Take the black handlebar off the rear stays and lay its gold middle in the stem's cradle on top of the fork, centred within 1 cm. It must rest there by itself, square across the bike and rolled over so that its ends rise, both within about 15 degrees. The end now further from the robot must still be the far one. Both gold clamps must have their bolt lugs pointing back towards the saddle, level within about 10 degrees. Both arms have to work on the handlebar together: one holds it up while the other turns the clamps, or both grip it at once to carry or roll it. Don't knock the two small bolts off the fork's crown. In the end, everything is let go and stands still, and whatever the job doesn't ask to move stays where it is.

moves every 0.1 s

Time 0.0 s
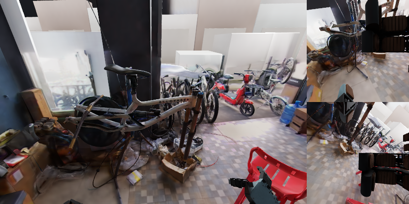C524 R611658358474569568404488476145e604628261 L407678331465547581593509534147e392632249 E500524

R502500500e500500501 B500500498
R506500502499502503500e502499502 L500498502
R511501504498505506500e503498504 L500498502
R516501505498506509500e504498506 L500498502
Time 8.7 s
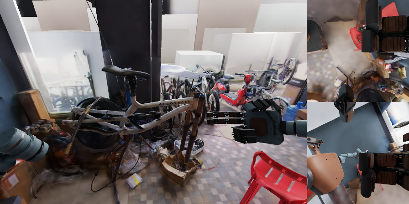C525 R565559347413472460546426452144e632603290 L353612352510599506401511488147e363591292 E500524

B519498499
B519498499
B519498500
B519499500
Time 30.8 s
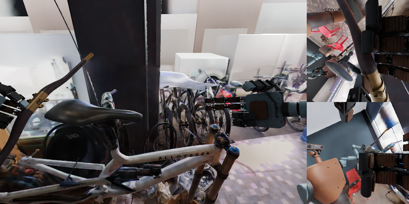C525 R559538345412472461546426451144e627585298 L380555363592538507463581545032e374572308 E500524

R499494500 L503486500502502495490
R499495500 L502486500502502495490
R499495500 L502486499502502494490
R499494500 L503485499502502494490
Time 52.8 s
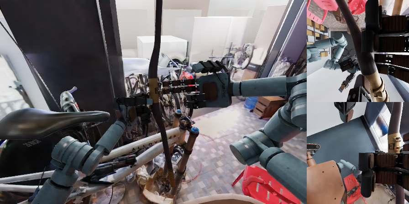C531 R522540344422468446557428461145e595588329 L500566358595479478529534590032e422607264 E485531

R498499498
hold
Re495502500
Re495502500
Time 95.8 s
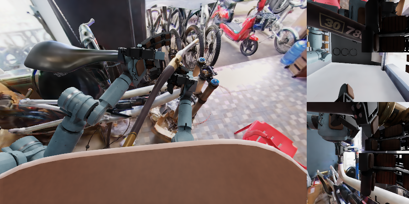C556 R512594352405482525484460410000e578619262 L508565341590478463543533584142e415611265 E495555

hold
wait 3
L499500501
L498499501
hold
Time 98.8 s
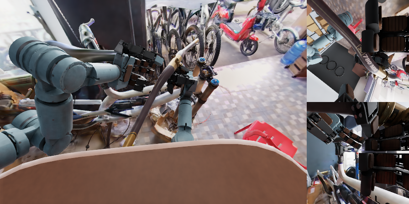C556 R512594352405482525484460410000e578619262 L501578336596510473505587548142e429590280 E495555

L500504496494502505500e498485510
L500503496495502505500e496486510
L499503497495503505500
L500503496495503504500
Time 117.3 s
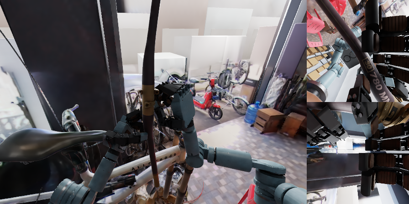C526 R493543352410520538499588453000e592598326 L493567342593503463536476590028e416617257 E485525

hold
hold
hold
hold
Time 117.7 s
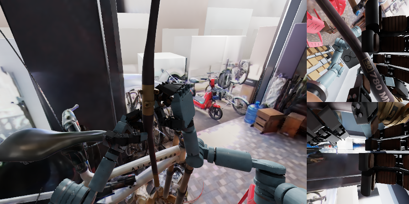C526 R493543352410520538499588453000e592598326 L493566342593503463536476590028e417617257 E485525

R503499504 L499500499501500499490
R507499507 L498502499502500498490
R510498507 L497503500
R512496506499500499500 L497502500501499499490
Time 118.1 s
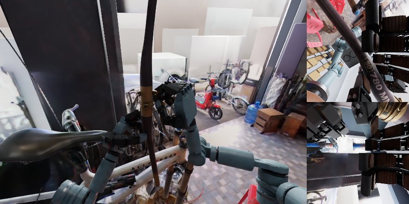C526 R496543354410520538500588452000e594598326 L492567342593502464535473590028e417617257 E485525

R511496505 L498501499
R511495500498498500500e511504496 L498501499501500499490
R511494496497497500500e512506494 L498501500
R511494497497497500500 L499501500501500499490
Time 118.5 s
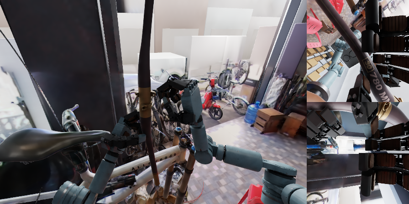C526 R501540354409522534502586449000e600598325 L491568341593501464535472589028e418617256 E485525

R509494497498497499500 L499501499
R508494497498498499500
R508495497498498500500 L499500500501500499490
R506496497498499500500e506505495 L498500500
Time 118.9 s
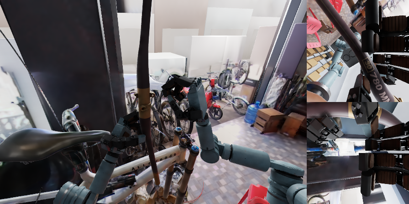C526 R504538352408524530505585447000e604598325 L491568341593501464535470589028e419617256 E485525

R505496497498499500500e505506495
R505496497498498500500 L499500499
R503496497498498499500
R503496497498498499500 L499501500501500499490
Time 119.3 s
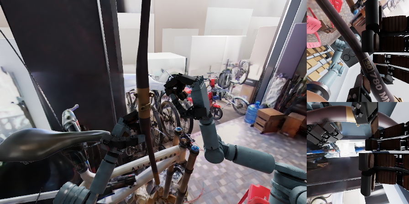C526 R506537351407526527507583444000e606599323 L491568341593501464534470589028e419617256 E485525

R503497497498498500500
R503497498
R503498498498499500500
R502498498
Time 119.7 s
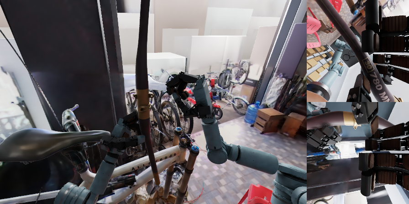C526 R507536350406526524508581442000e608599323 L490568341593500464534470589028e419617256 E485525

R502498498499499500500 L499500499
R502498498499498500500 L499500500501500500490
R502498499e501504496
R501498499499500499500e500505496
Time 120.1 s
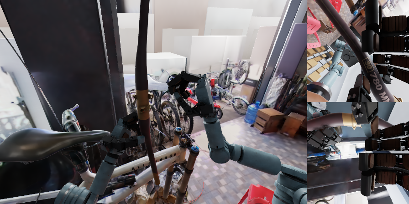C526 R508535349406527522509580441000e609600322 L490569341593500464534469589028e419617256 E485525

R502498499
R502498499499499500500 L499500499
R501498499
R501498499499499500500
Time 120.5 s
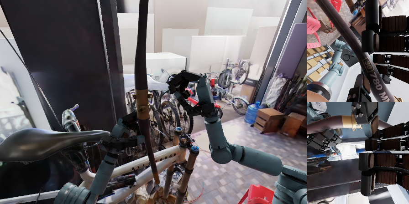C526 R508534348406528520510579440000e609600322 L490568341593500464534469589028e419617256 E485525

R501499499
R501499499499499500500
R502498499
R502498498 L500500500501500499490
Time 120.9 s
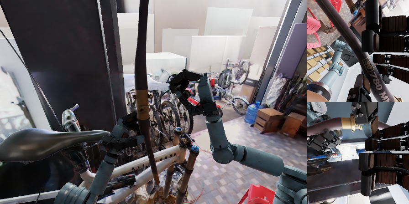C526 R509534348406528519511579439000e610600321 L490568341593500464534469589028e419617256 E485525

R501499499499499500500
hold
hold
hold
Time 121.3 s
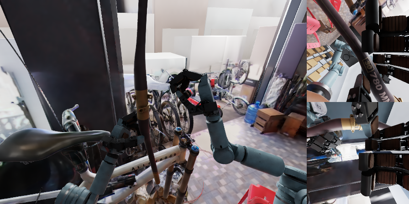C526 R509534348406528518511578439000e610600321 L490569341593500464534468588028e419617256 E485525

hold
hold
hold
R502495496496496499540
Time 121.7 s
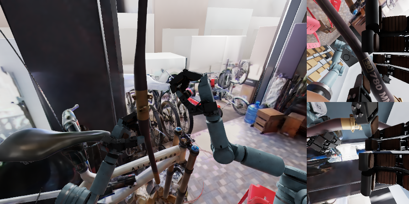C526 R509534348406528518511578439000e610600321 L490569341593500464534468588028e419617256 E485525

R503490492493493499540
R504489491492492499540
R503494495495495499534
R499493496493494499520
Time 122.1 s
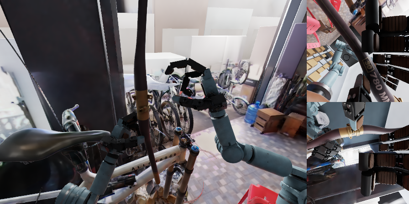C526 R510530345405531504521570431066e613599321 L490569341593500464534468588028e420617256 E485525

R496490495489489498506
R494489496488488498500
R491490498487488498500
R490491500487488499500
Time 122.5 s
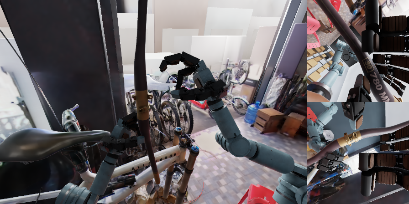C526 R507527344408533480536554424069e612597323 L490569341593500464534468588028e420617256 E485525

R490492503488488498500
R491492505488488498500
R492491507487488498500e490499504
R493492508487488498500e489500504
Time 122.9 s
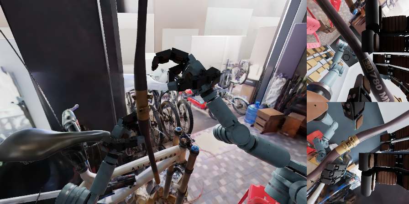C526 R503523346415530457552538423069e609595325 L490569341593500464534468588028e420617256 E485525

R495492509487488499500
R495493510488488498500
R496494510488488498500
R496494511488488498500
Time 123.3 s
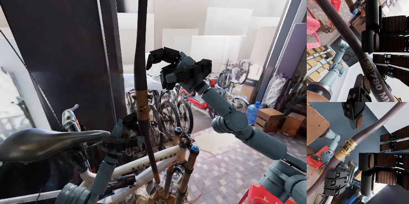C526 R501521351426521436567521429069e607592328 L490569341593500464534468588028e420617256 E485525

R495495511488489497500
R495495510488489498500
R494496510488488498500e490493506
R492495506487488498500
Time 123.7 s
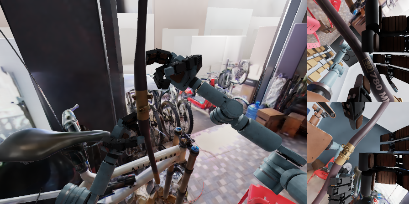C526 R498519355440509421580505440070e605588331 L490569341593500464534468588028e420617256 E485525

R489497502488489497500
R494498500494494498500
R497498497498498500500
R495499494
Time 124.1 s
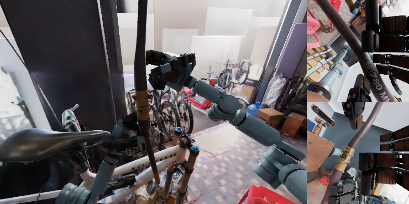C526 R496518354447503415585499447070e604584332 L490569341593500464534468588028e420617256 E485525

R495500493
R496500493499499500500
R496500495
R497499495
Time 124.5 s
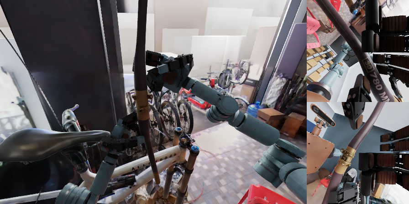C526 R494518352448502415585498448070e604582333 L490569341593500464534468588028e420617256 E485525

R497499495500499499500
R497500496
R497499497
R498499497499500500500
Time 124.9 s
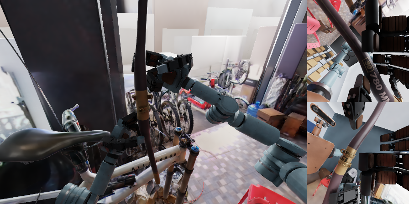C526 R493518350448502414586498448070e604581333 L490569341593500464534468588028e420617256 E485525

R499499497
R498499497
R498499497499499500500
R499499497
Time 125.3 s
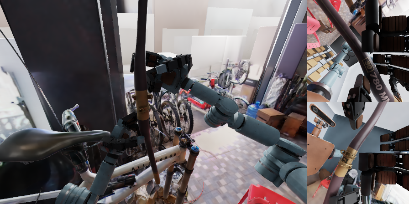C526 R492518349449501414586498449070e604581333 L490569341593500464534468588028e420617256 E485525

R499499498
R498499498
R498500498499500500500
R499500498
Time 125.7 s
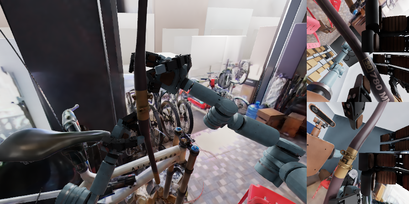C526 R491518348449500414586497449070e603581333 L490569341593500464534468588028e420617256 E485525

R499499498
R499499498
R499500498499499499500
R498500498
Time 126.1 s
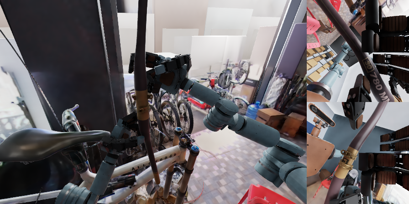C526 R491518348449500414586496449070e603581333 L490569341593500464534468588028e420617256 E485525

R498499497
R499499498
hold
hold
